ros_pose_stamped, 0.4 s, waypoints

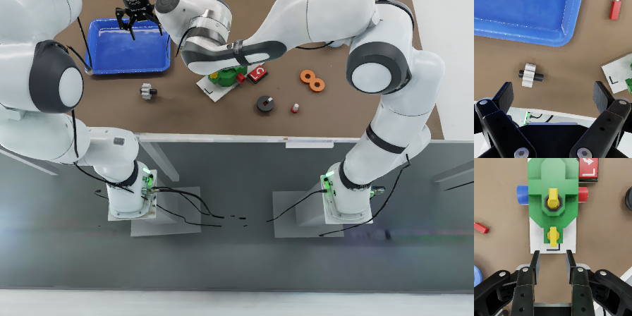R 326 111 143, 16 -18 -97, -73 -68 0, 36. L 408 309 190, -25 -5 -97, 22 -98 0, 89. Camera -281 14 1001, 31 -1 -95, 1 -100 1
right_pose: {position: {x: 0.3263, y: 0.1111, z: 0.1426}, orientation: {x: 0.910, y: -0.395, z: 0.111, w: 0.050}}
right_gripper: {position: 0.0355}
left_pose: {position: {x: 0.4081, y: 0.3094, z: 0.1901}, orientation: {x: 0.986, y: 0.109, z: -0.127, w: 0.012}}
left_gripper: {position: 0.0885}

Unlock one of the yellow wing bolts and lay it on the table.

right_pose: {position: {x: 0.3288, y: 0.1119, z: 0.1401}, orientation: {x: 0.908, y: -0.397, z: 0.123, w: 0.050}}
right_gripper: {position: 0.0358}
left_pose: {position: {x: 0.4059, y: 0.3069, z: 0.1906}, orientation: {x: 0.986, y: 0.106, z: -0.128, w: 0.014}}
left_gripper: {position: 0.0882}
